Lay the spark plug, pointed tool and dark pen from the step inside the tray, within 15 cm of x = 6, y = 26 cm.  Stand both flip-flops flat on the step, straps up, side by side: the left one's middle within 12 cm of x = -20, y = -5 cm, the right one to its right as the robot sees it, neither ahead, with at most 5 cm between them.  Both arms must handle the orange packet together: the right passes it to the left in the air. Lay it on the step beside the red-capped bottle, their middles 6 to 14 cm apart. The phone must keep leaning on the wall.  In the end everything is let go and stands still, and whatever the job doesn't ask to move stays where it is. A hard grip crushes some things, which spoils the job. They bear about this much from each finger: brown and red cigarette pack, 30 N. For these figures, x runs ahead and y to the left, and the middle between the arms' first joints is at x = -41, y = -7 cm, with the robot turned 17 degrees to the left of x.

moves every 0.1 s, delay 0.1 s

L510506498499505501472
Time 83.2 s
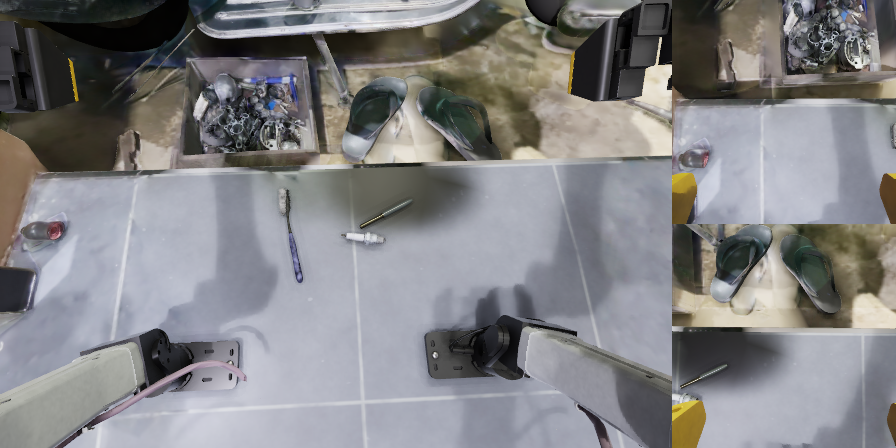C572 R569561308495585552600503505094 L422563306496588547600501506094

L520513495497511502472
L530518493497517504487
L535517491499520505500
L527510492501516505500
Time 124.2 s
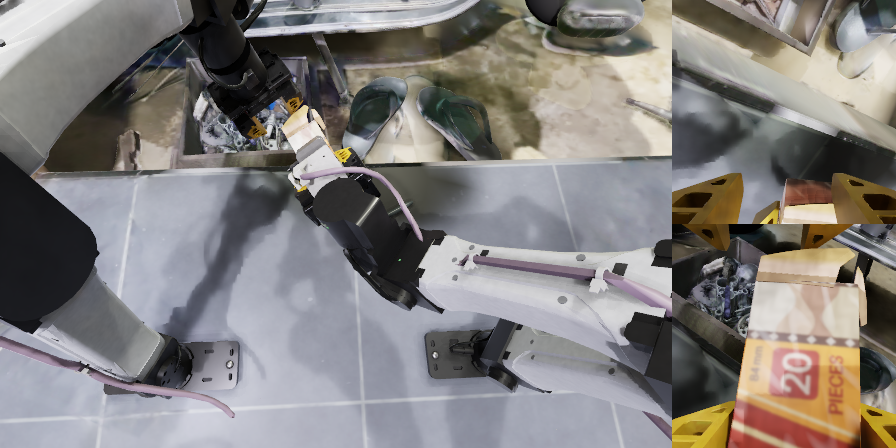C572 R494616310461539584581470551053 L475608329524597507581476554045

L516474489505504493500
L513477490504504494500
L511483491503503495500
L505493496501502497500
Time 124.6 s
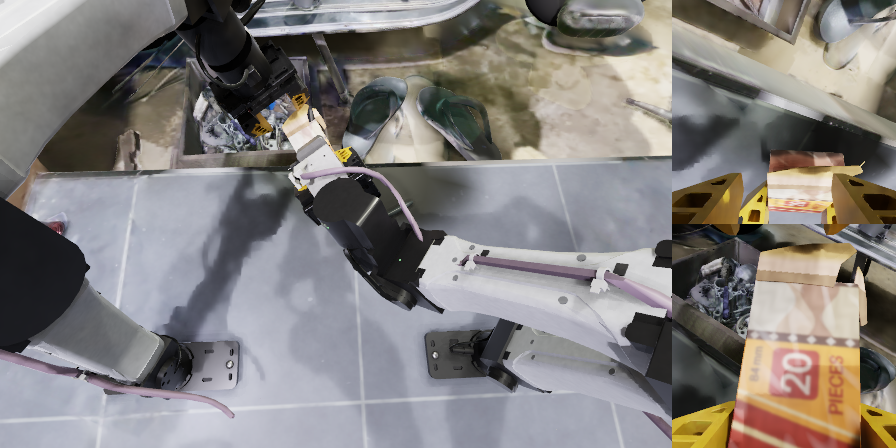C572 R494616311462538584581470550053 L479602327529595511581469550045

hold
L498502500
L497502500
L497502500
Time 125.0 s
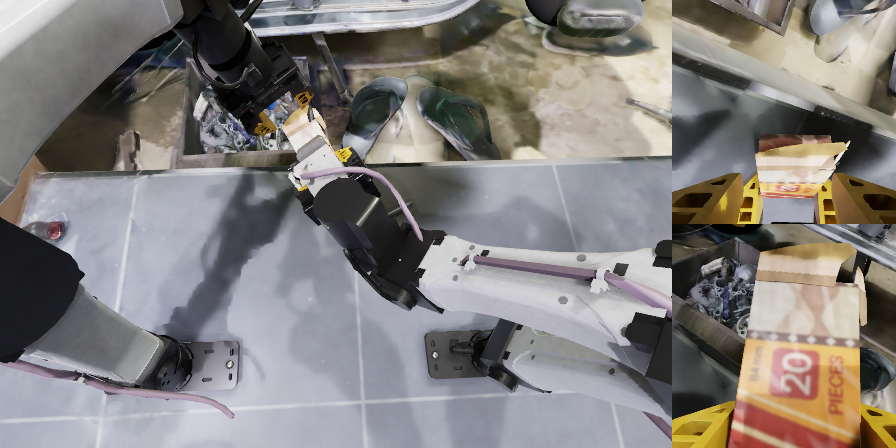C572 R494616311462538584581470550053 L480601326531595510581468550045

L497502501
L498501501
hold
L502504499500501501534
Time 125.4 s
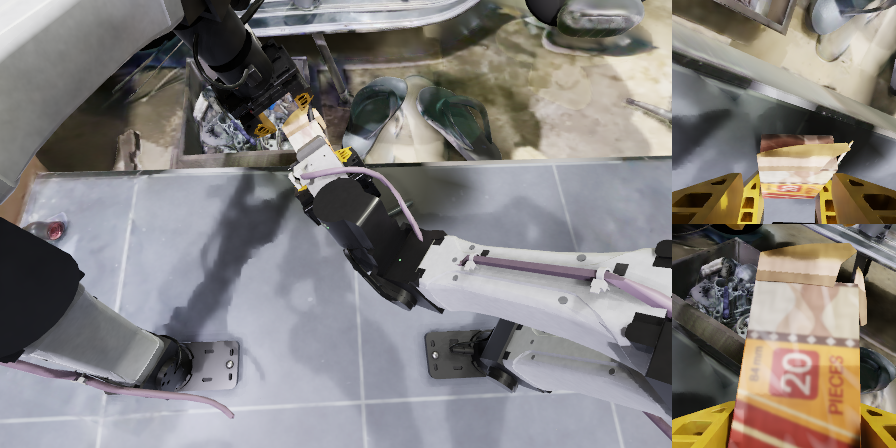C572 R494616311462538584581470550053 L480601326531595510581468550045

L506507497500501502534
L508510497501501502516
L511510497
L511510496501501502500
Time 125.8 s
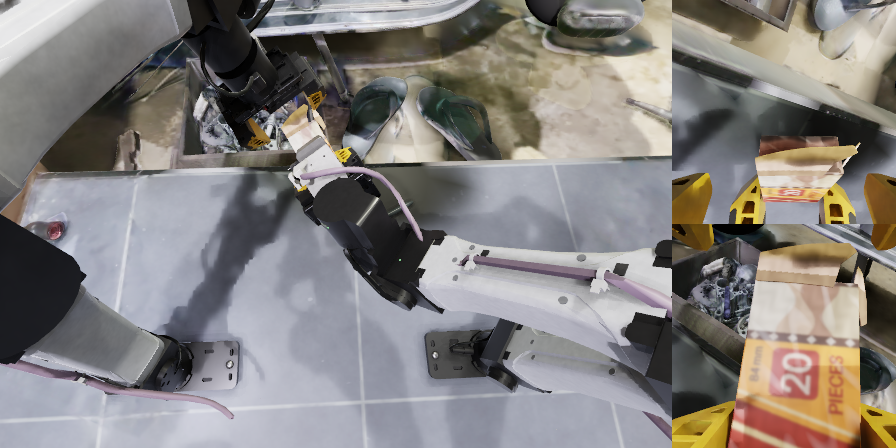C572 R494616310462538584581470551053 L482605324530595509582469548078

L509508496
L509509497
L508510497502499501500
L508509497
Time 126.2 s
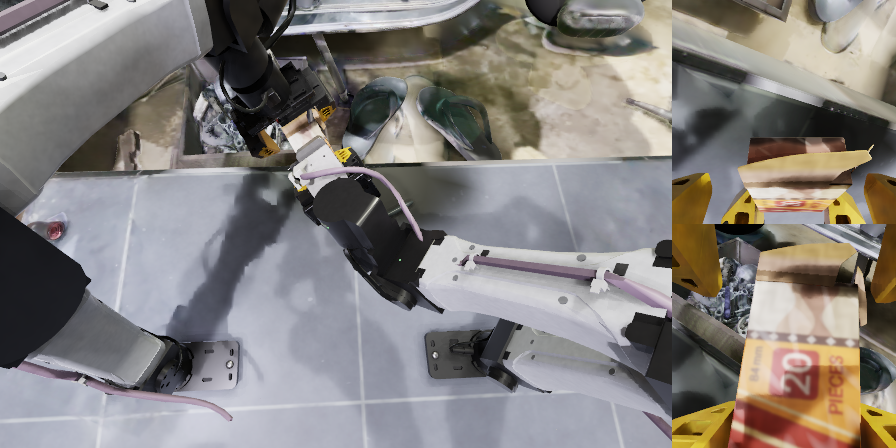C572 R494616310461538584581470551053 L485609323530595508583470546078

L505504499
L504501500
L504501501502497501500
L505502500502498501500
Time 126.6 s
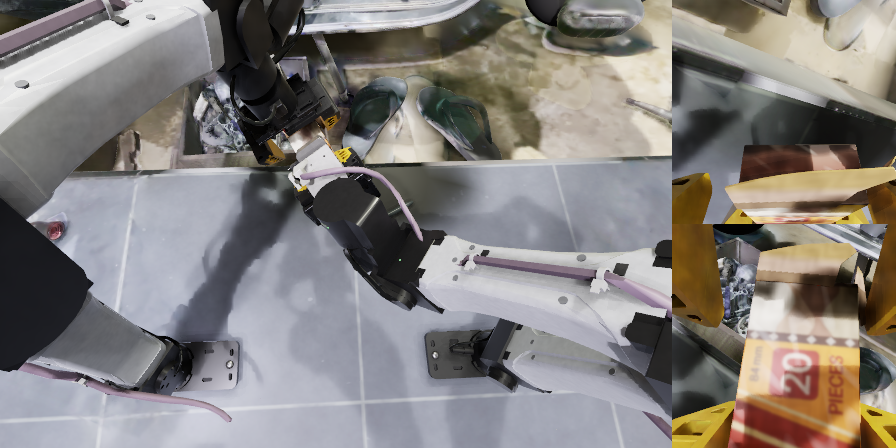C572 R494616310461538584581470551053 L486611322529595508584471546078

L506503499
L505504499
L503502500
L502499501502497500500
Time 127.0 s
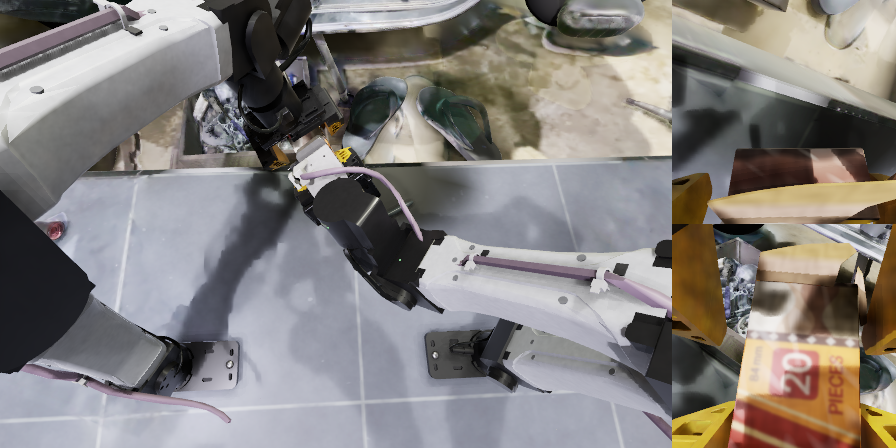C572 R494616310461538584581470551053 L487614321529595508584471546078

L502497502502497500500
L502497502
L502496502
L502496502
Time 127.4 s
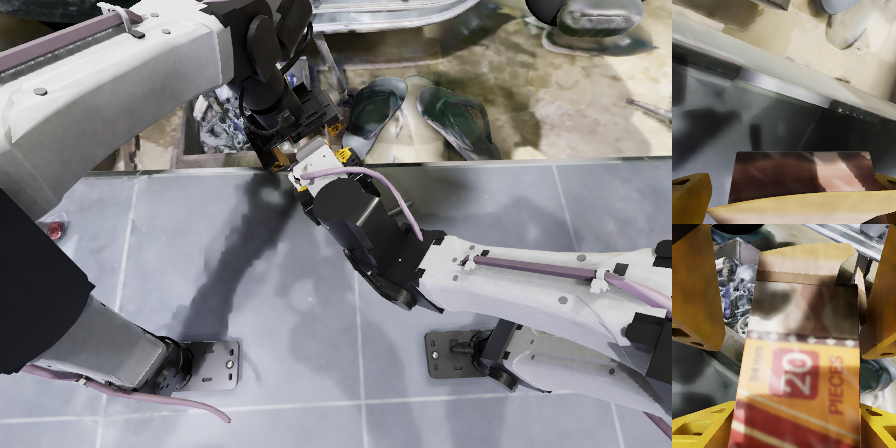C572 R494616310461538584581470551053 L487614321529595508583471547078

L501496502
L500498502
hold
hold
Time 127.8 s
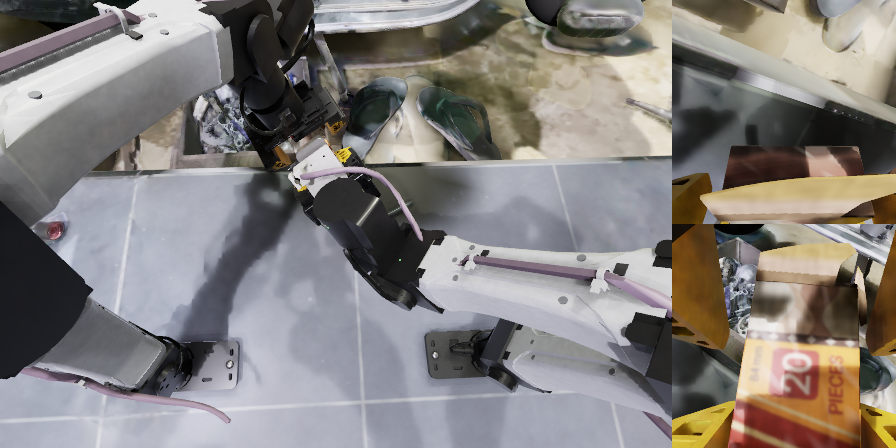C572 R494616310461538584581470551053 L488613321529595510583470548078

hold
hold
L500500500500501500495
L500500500500501500495
L500500500500501500494
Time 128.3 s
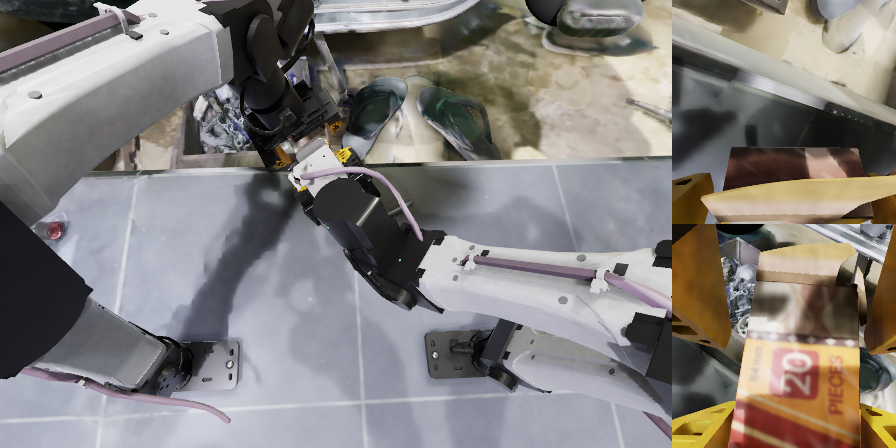C572 R494616310461538584581470551053 L488613321529595510583470548074

L500500500500501500494
L500500500500501500494
L500500500500500500494
L500500500500500500494
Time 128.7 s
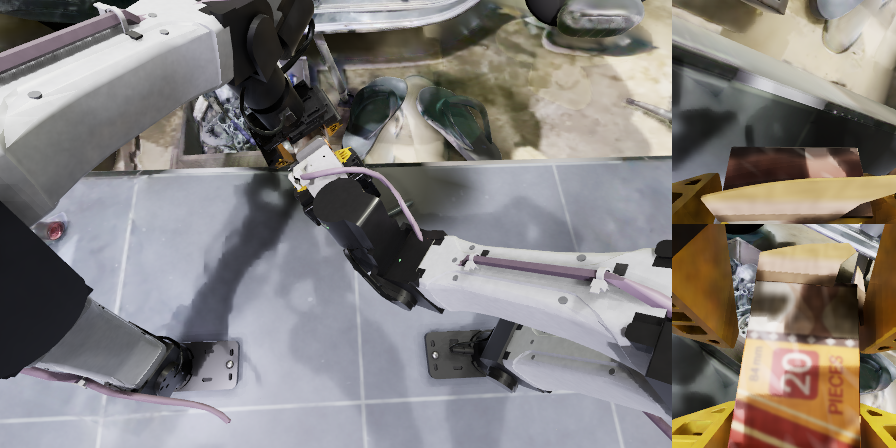C572 R494616310462539584581470551053 L488613321529595510583470548066

L500500500500500500494
L500500500500500500494
L500500500500500500494
L500500500500500500494
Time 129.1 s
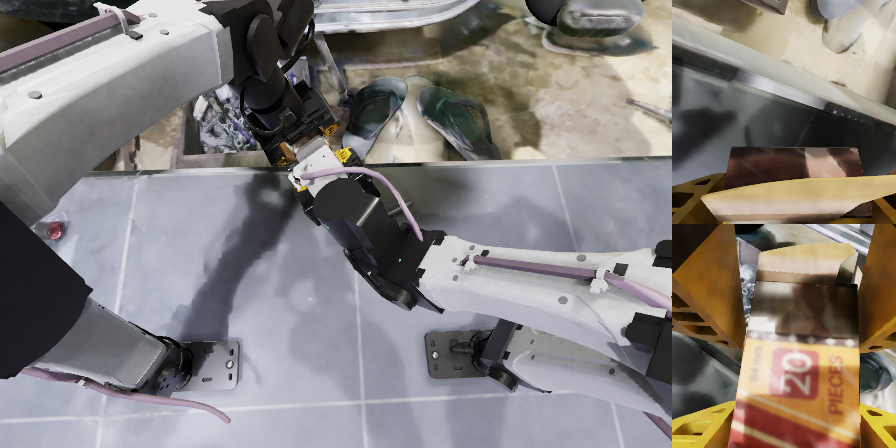C572 R494616310461539584581470551053 L488613321529595510583470548057

L500500500500500500494
L500500500500500500494
R502499502 L500500500500500500494
R501499502 L500500500500500500495
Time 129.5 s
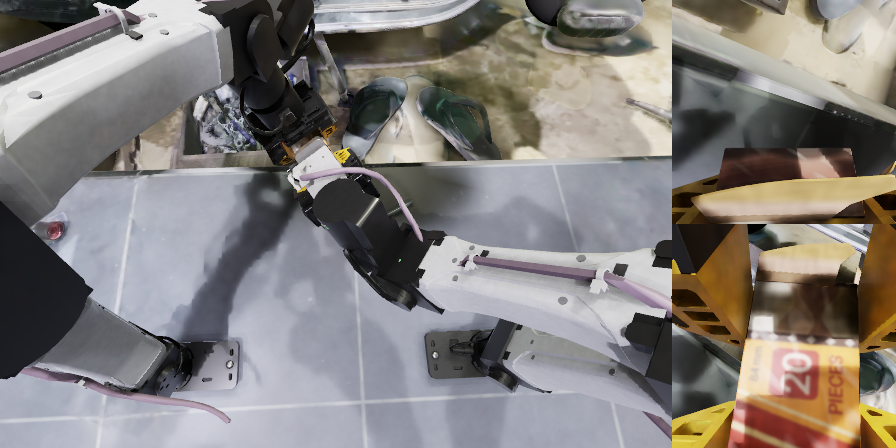C572 R493616310461539583580470552053 L488613321529595510583470548052

R501499502 L500500500500500500495
R501499502 L500500500500500500507
R501500502
R501499501
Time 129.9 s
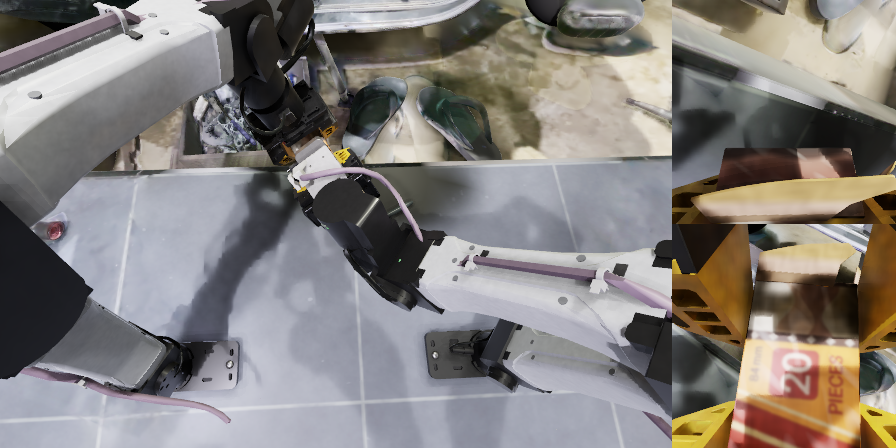C572 R493616310461539583580470552053 L488613321529595510583470548052

hold
R501499501500501499540
R501499501500501500540
R500499501500500500521
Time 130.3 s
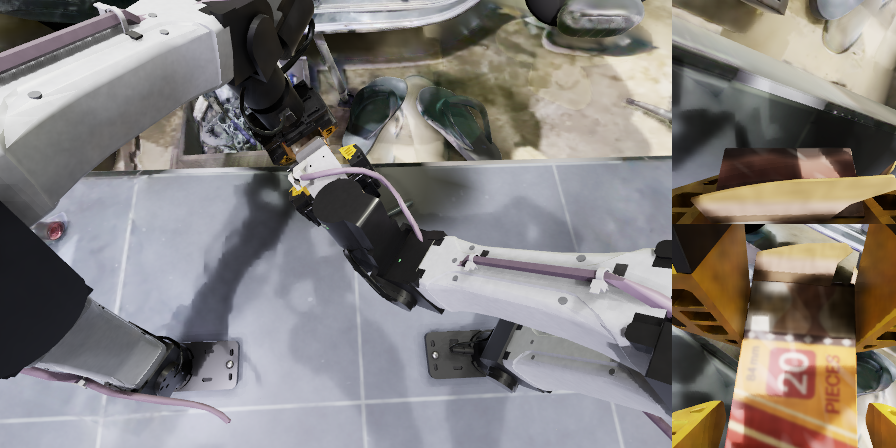C572 R494616310462538584581470551092 L488613321528595510583470548052

R498500500
R498500499
R498500500
R503496491 L491496509499502500500
R506491481498500501500 L482492518499504500500
R510490482494503504500 L471493518497510501500
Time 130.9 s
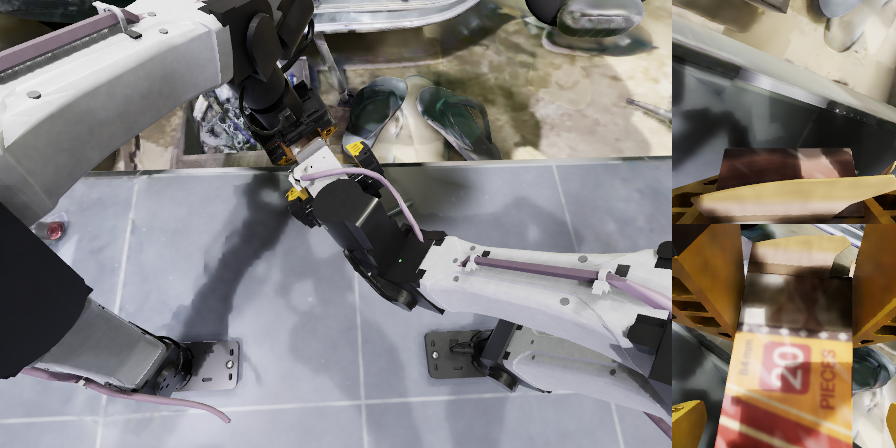C572 R495616308462541583580468552093 L486611322528596509584471547052

R511492486491506507500 L462500514495514501500
R509497493492506508500 L470507507495514501500
R504498502491507510500 L473510499495516500500
R503498508489509511500 L471510494495517499500
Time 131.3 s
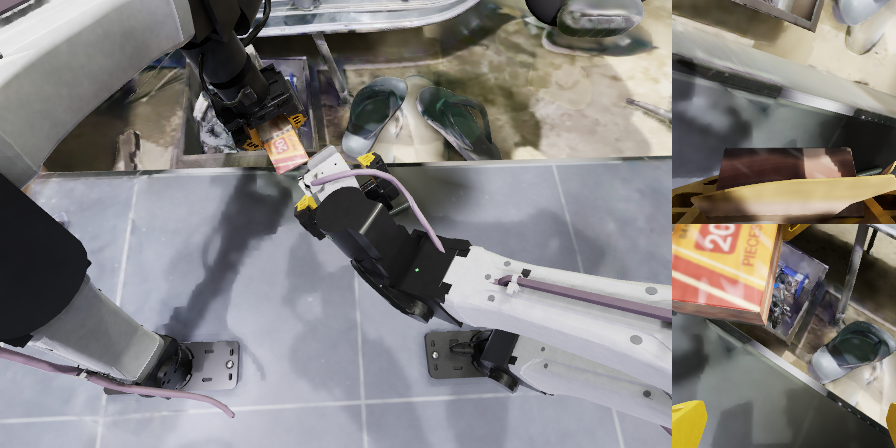C572 R499617304466549581582474550093 L475610324525597502589476539052

R501499511488508511500 L468511491494517499500
R500501518488509512500 L464514489494517500500
R500507522487509511500 L463516484493518501500
R500513522487509510500 L464518482492517501500
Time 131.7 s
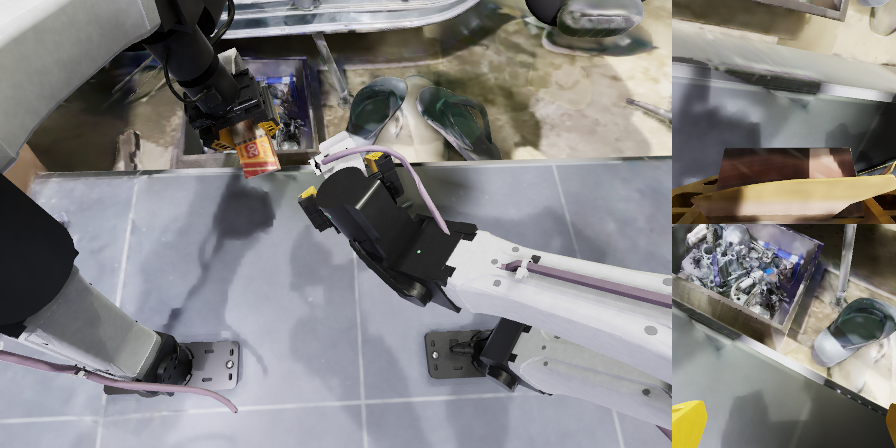C572 R502618309471557577589485544093 L464612321524597494594478526052

R500516523486509509500 L462517482493517502500
R500517525486509509500 L459517481493517502500
R499515526487509509500 L460516481493516503500
R500516526487510509500 L458514481493517503500
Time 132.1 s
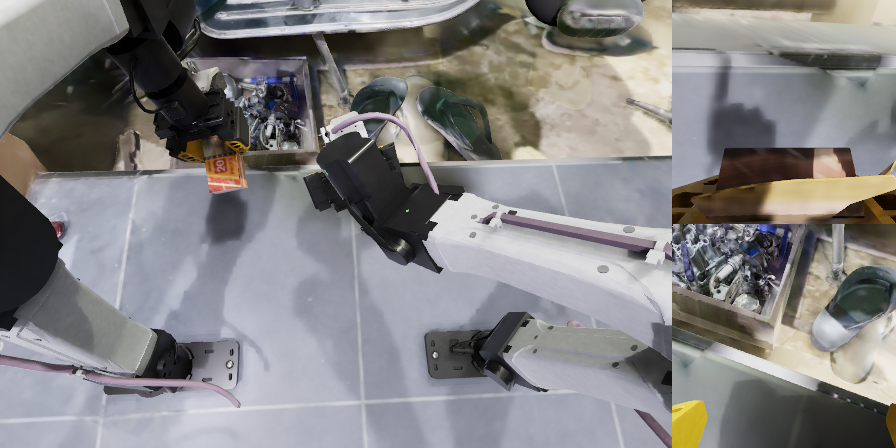C572 R504624317477566572594495535093 L452615315520597485597482513052

R500517526487510508500 L458514480493517504500
R500516526487511508500 L459514480493517504500
R501517526487511508500 L458514479493517504500
R501517527488512508500 L457513479494517504500
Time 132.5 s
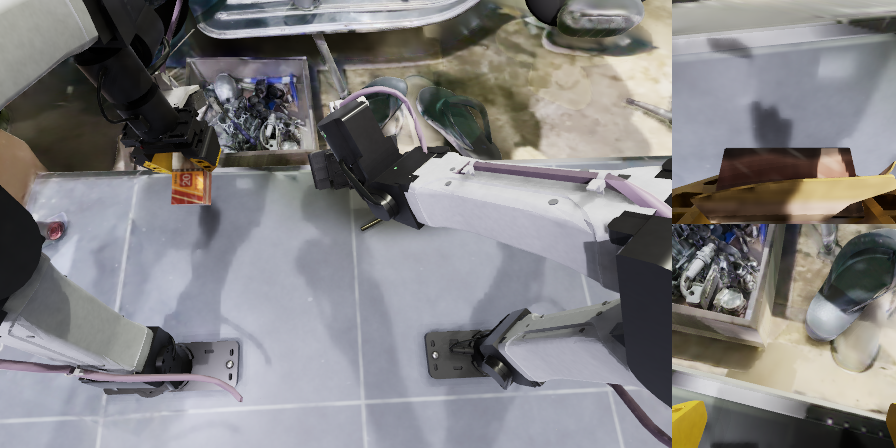C572 R505630325483575564597502523093 L440619310513597478599486499052

R501517526489512507500 L458512479493516504500
R501518526489512506500 L458511479494516504500
R502518528489513506500 L457510479494517504500
R503517528489513506500 L458510479494516504500
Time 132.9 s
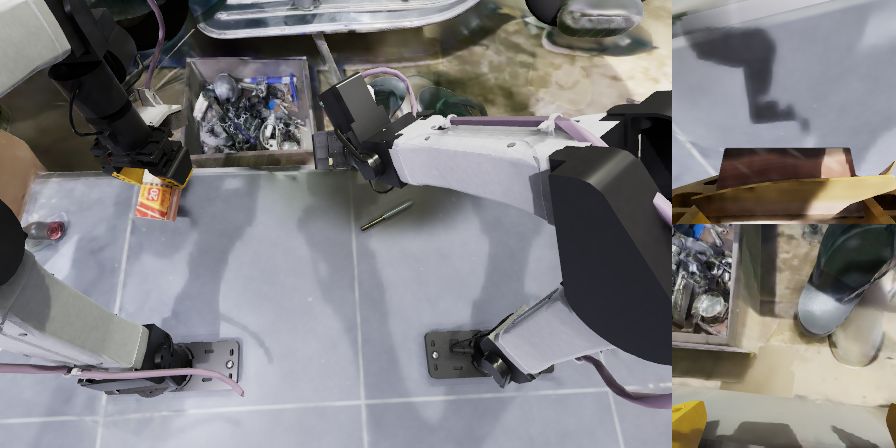C572 R507636333489582556599506510093 L428622304506596471598490485052

R504518527489514505500 L457509480495516505500
R503519527490514505500 L457509480496517505500
R502519527491514504500 L458508481496516505500
R504522527490516504500 L458511481496517506500
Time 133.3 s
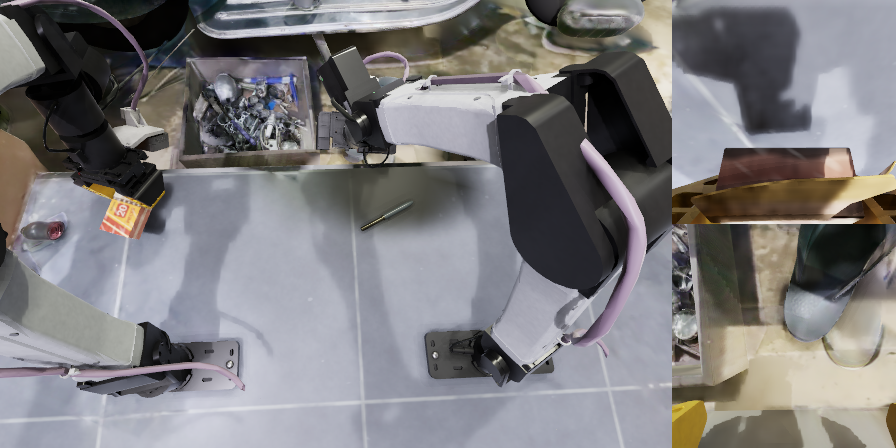C572 R509641342496588548600507495093 L416626298497594467596493472052

R505525528489517503500 L459515481496518507500
R505522524491515503500 L466514482495516505500
R505525522492516502500 L475514485495513504500
R504526519492516502500 L483515490496510503500
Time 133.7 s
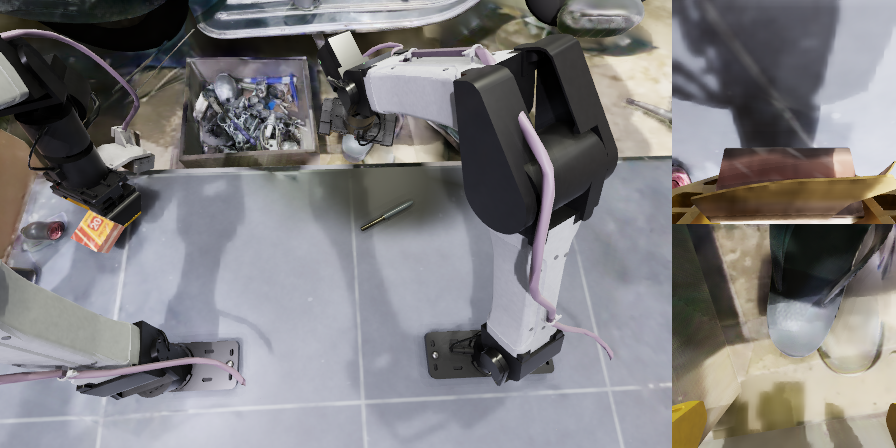C572 R511648349503593537598505480093 L406631294487593467591498458052

R504526519493516502500 L488515491497508502500
R505526514494513502500 L492513491497505501500
R504522510496510502500 L494511492496502500500
R503519507497508501500 L496509493497501500500
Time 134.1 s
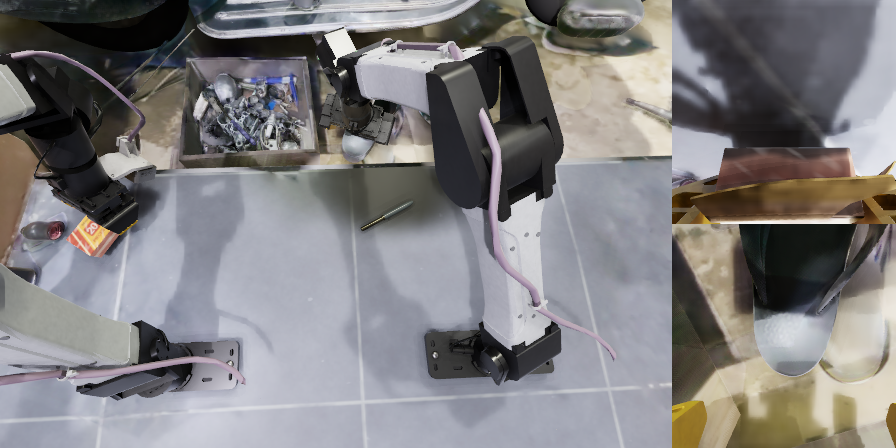C572 R511655354508595531595503468093 L404634293482593468587500451052

R503518505497506501500 L496509494
R503517505497506501500 L497510493497500500500
R504516505497505501500 L497510493497499499500
R504516505498505501500 L498510493496499499500
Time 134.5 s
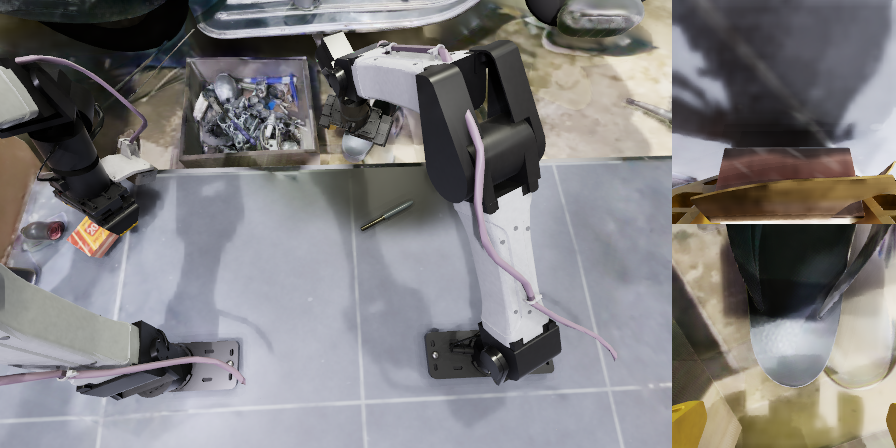C572 R511658355510595529593502464093 L404635293481593468587501451052

R504516504498505501500 L498510493496499499500
R504515503497504501500 L498510493496499499500
R504512502498503501500 L498510493496499499500
R504509502498503501500 L499510493496499499500
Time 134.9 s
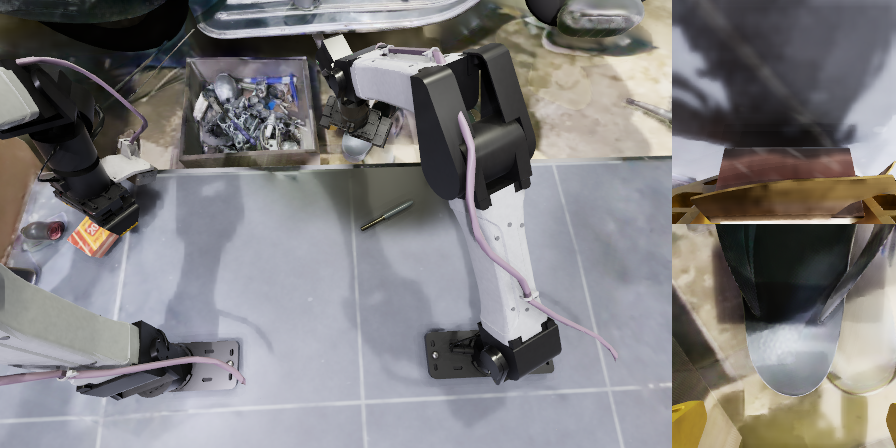C572 R512660356510595528593501462093 L403636293481593469587501451052

R503508502498503501500 L499510493496499499500
R503508502 L499508493496499499500
R503508501 L498504496
R503508499 L499501499
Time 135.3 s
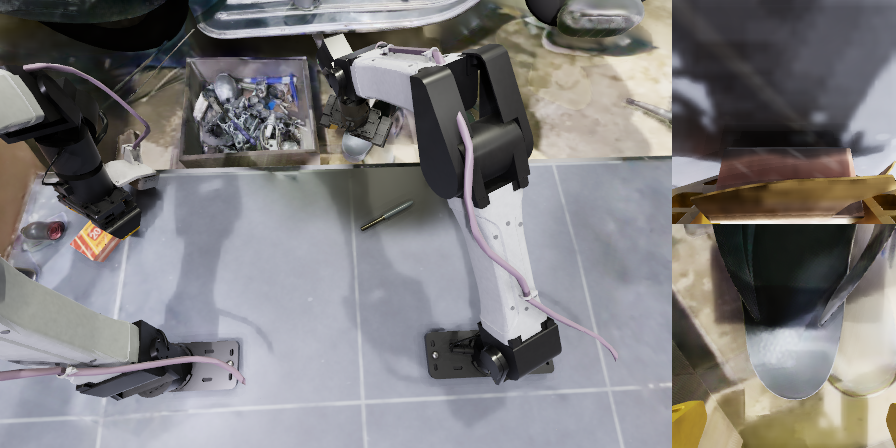C572 R512661356510596527592501461093 L403638291482592465587499451052

R501505500
hold
hold
hold
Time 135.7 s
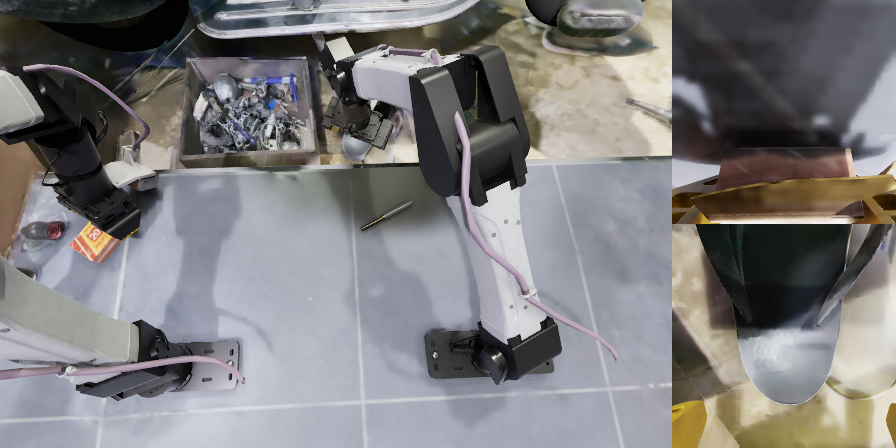C572 R512662356510596526591501459093 L403638291482592465587499452052

hold
hold
L500500501501500500527
L500500501501500500527
L500500500500500500514
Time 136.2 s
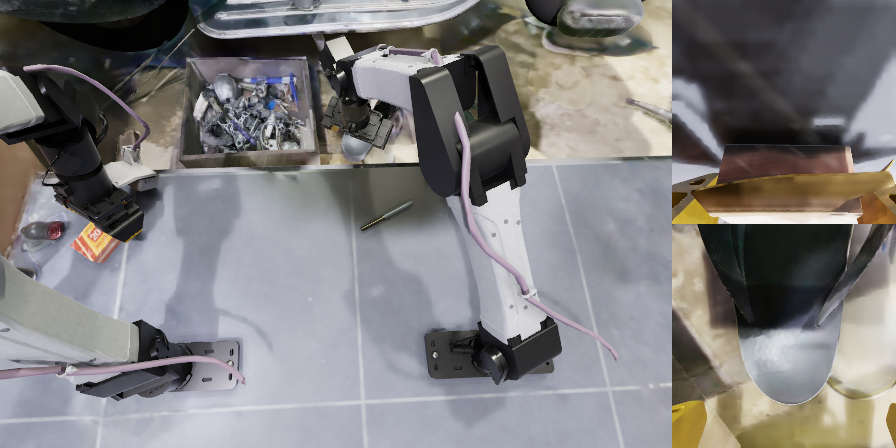C572 R512662356510596526591501459093 L403638291482592465587499452077

hold
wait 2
R501511505 L502491504
R501523511 L504483507
R502531513 L504476512505501499500
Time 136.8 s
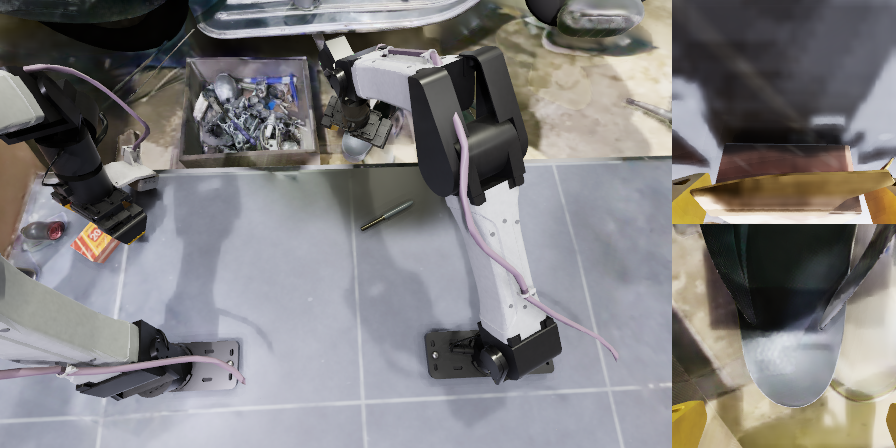C572 R512665358510596526591502459093 L403637290483591463587497452078

R503534513 L504472515511502499500
R502528513 L507467516518504497500
R501523513502498501500 L508461518523505496500
R501521511502498501500 L510461517525507494500
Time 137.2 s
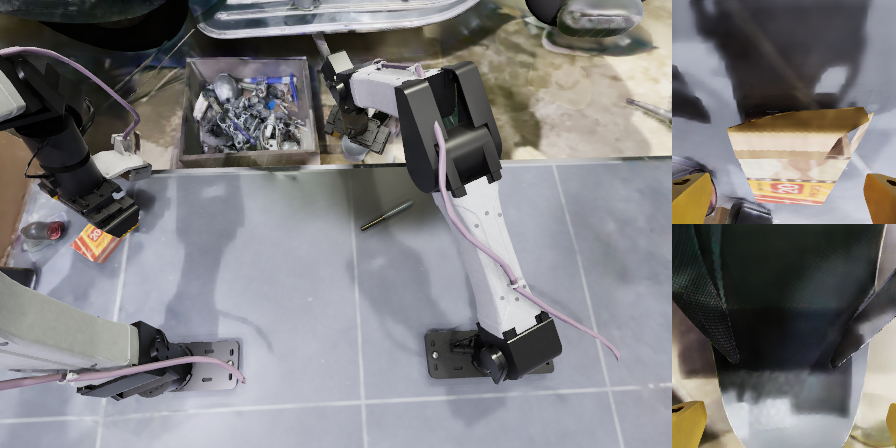C572 R514676360511596524591500458093 L404628295482595476586504449078

R501521510502498500500 L512466514524508493500
R501515507 L510478507516506494500
R500507505 L510481506515505494500
R499500505 L509483506514505495500
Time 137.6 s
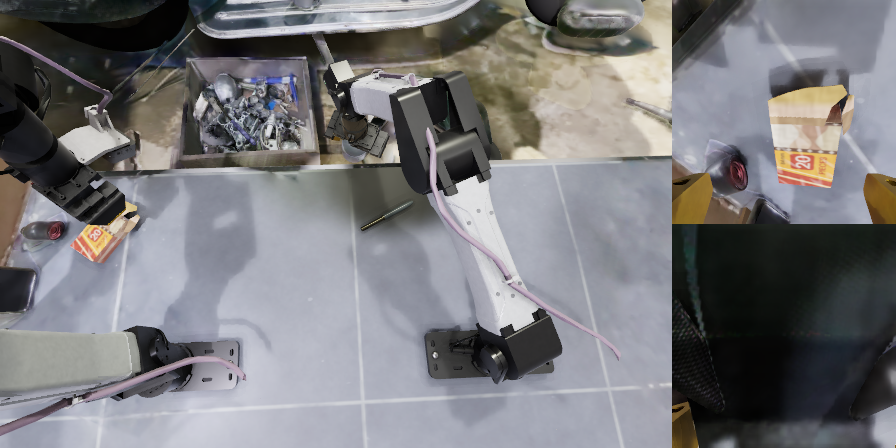C572 R514682362511596524591500458093 L405619298484599496583512446078

R499499505 L509481505515505495500
R499500504 L508482505513504496500
R499500504 L508485504511504496500
R500500503 L508488504510503496500
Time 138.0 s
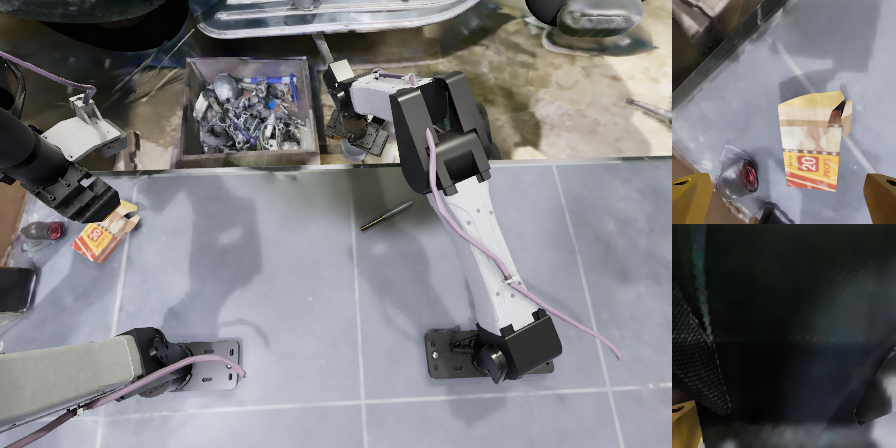C572 R514682363511596526591501459093 L406614300486599509581517444078

L507488503510503496500
L507487503510503496500
L507487504510503497500
L507488504509503497500
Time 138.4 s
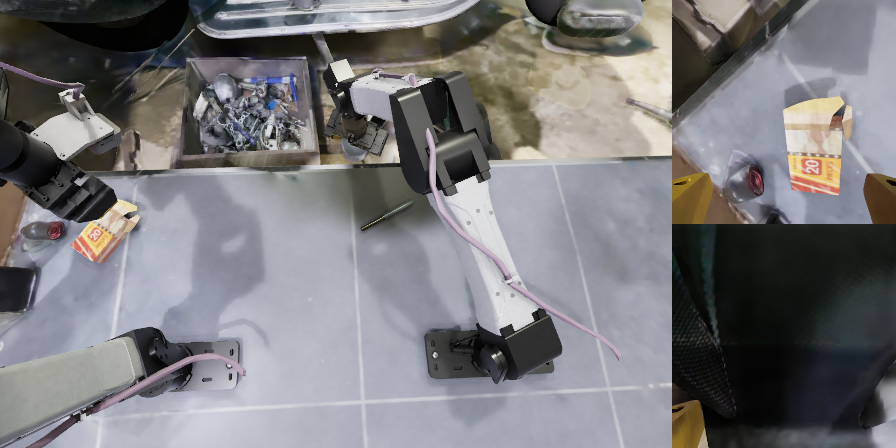C572 R514682363510596526592501460093 L407611301488598516580520444078

L506491502507502497500
L506493501505502497500
L505495501504501498500
L505495501504501498500
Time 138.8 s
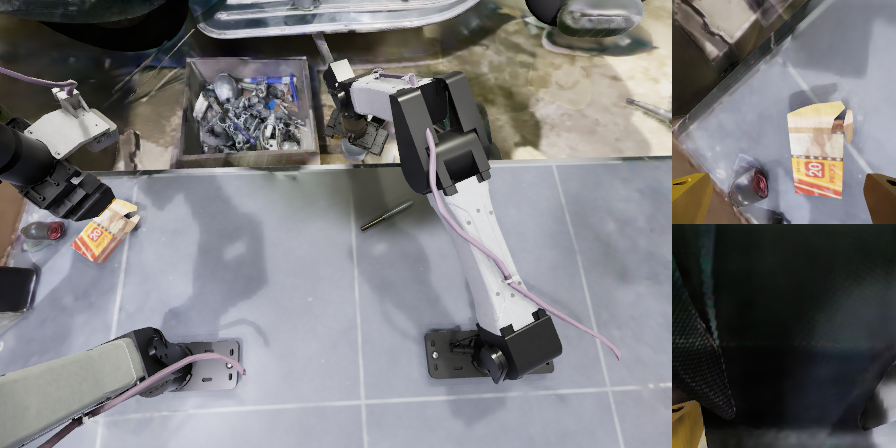C572 R514682363510596526592501460093 L407610301489597519580520443078

L505495501504501498500
L505495501504501498500
L504496501503500499500
L502498501
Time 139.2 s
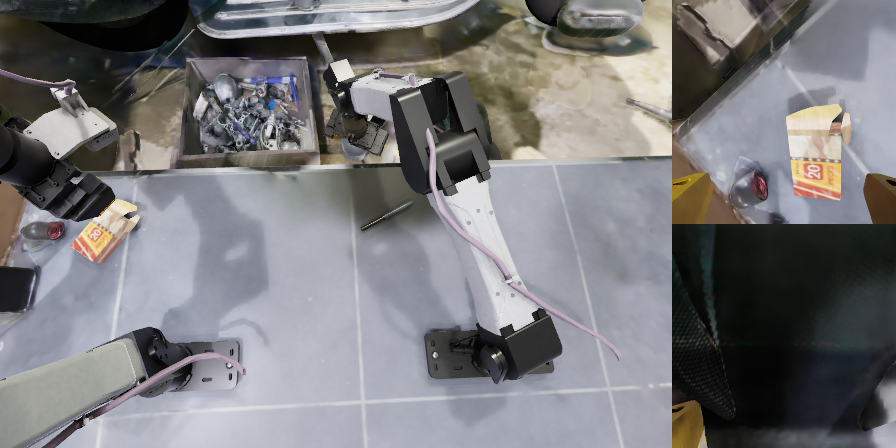C572 R514682363510596526592501460093 L408609301490597522580521443078

hold
hold
hold
R500500500500500500460
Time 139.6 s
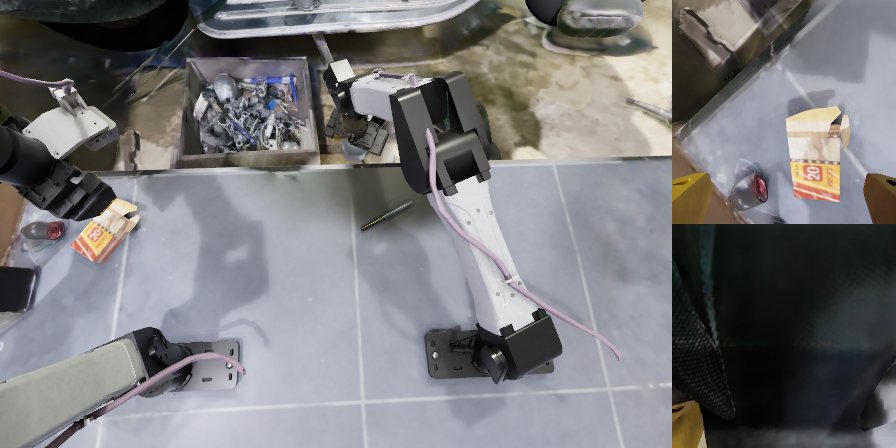C572 R514682363511596526592501460093 L408609301490597522580521443078

R500500500500500500460
R500500499500500500460
R500500499500500500460
R500500499500500500460
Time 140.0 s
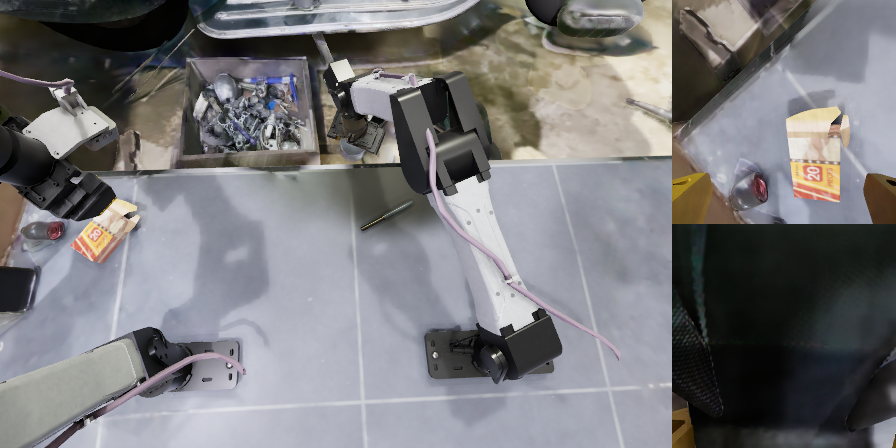C572 R514682363511596526592501460074 L408609301490597522580521443078

R500485495
R500470490
R500448483497499500490
R499427481496499501490
R493409487496500503490
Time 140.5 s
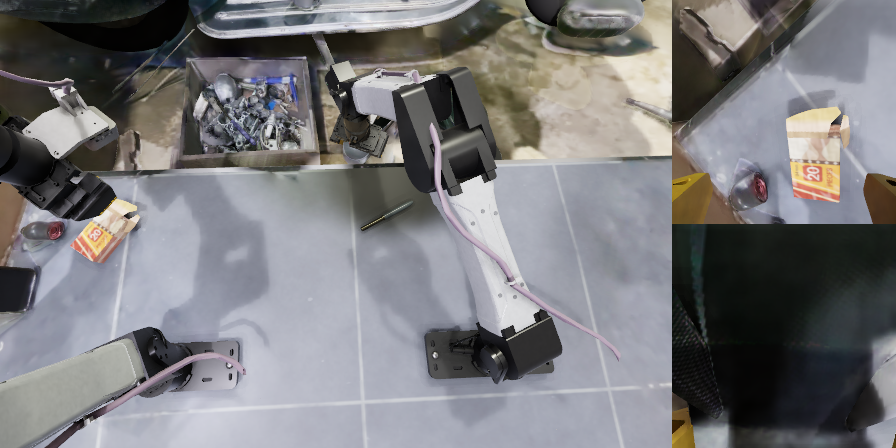C572 R517677356514597517591494460074 L408609301490597522580521444078

R489423500501500504490
R487423502501500505490
R486422494498500504490
R485412484495500504490
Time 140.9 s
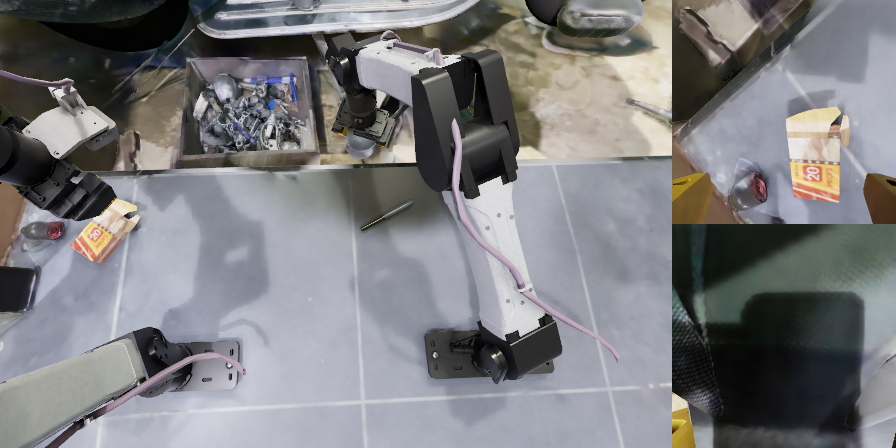C572 R518660351516599506591487461074 L408609301490597522580521444078

R483425498502501506490
R478424495504501507490
R476423481500500506490
R470424464502495506490
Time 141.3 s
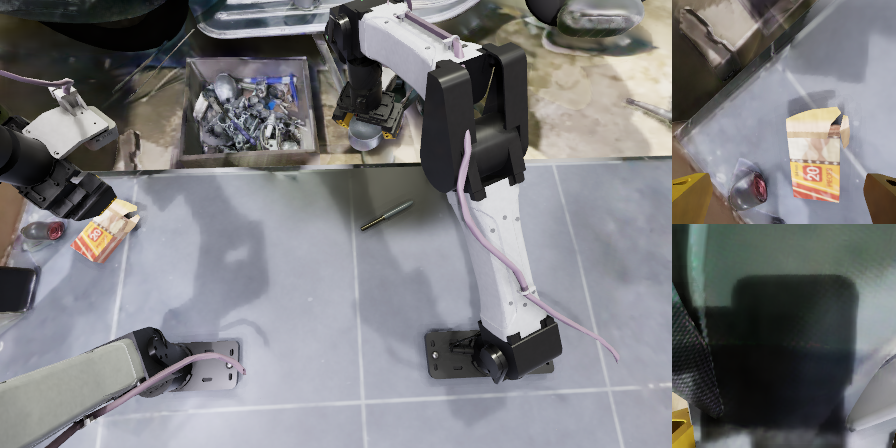C572 R517644345517599496591483461074 L408609301490597522580521444078

R470439478507496507490
R471440468509493507490
R475455462507493505490
R477465455505493504490
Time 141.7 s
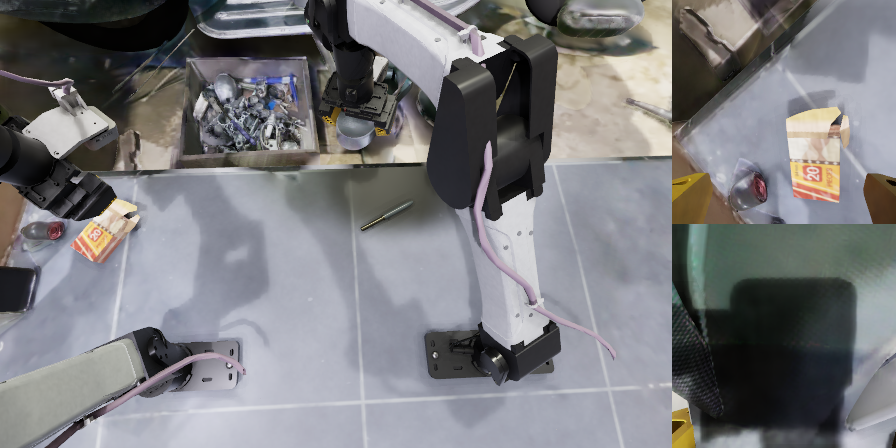C572 R509630337512599502594489468074 L408609301490597522580521444078

R474469456506493504490
R481474467505495504490
R484475467505496504490
R484477464506496504490
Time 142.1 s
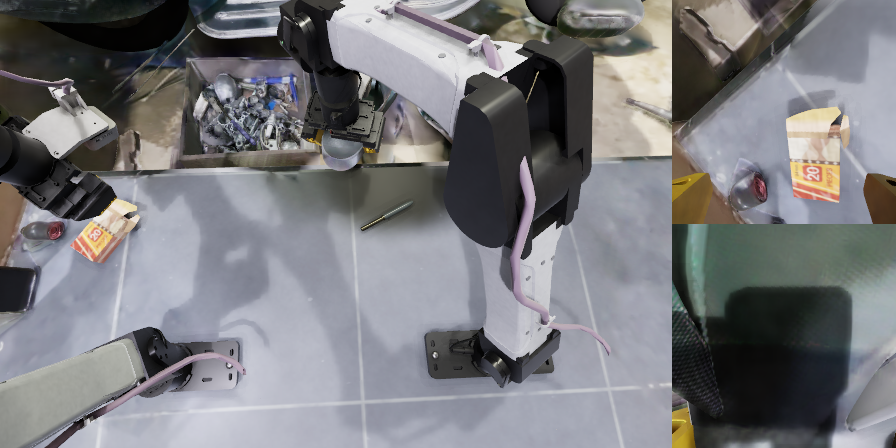C572 R503626326510599507597492475074 L408609301490597522580521444078

R483476457506495504490
R484476465506496504490
R486477465506497503490
R488481463506498503490
